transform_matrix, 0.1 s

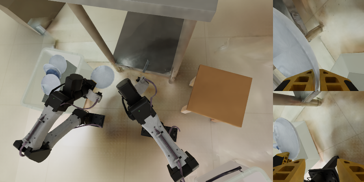R 175 -47 426, 40 44 -80, -42 -69 -59, 39. L 198 172 361, 55 -13 -83, -70 48 -54, 3. Camera 31 -214 1126, 21 17 -96, 17 -98 -14
right matrix: 0.814 -0.422 0.399 0.175 -0.574 -0.690 0.441 -0.047 0.089 -0.589 -0.804 0.426; gripper: 0.039
left matrix: -0.465 -0.695 0.549 0.198 -0.868 0.480 -0.128 0.172 -0.175 -0.536 -0.826 0.361; gripper: 0.003

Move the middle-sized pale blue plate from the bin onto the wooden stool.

right matrix: 0.774 -0.502 0.384 0.172 -0.632 -0.634 0.446 -0.032 0.020 -0.588 -0.808 0.416; gripper: 0.038
left matrix: -0.543 -0.656 0.525 0.193 -0.822 0.544 -0.170 0.143 -0.173 -0.524 -0.834 0.360; gripper: 0.000
